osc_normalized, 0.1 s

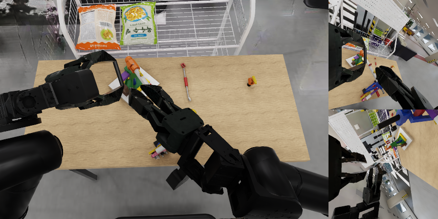R 414 60 353, 77 62 -17, -48 72 50, 28. L 472 112 324, 58 -57 -59, -80 -24 -55, 59. Camera 157 10 846, 38 -2 -92, -3 -100 0

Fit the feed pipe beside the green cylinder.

[0.028, 0.018, -0.013, -0.013, -0.013, -0.010, 0.42, 0.000, 0.000, 0.000, 0.000, 0.000, 0.000, 0.63]
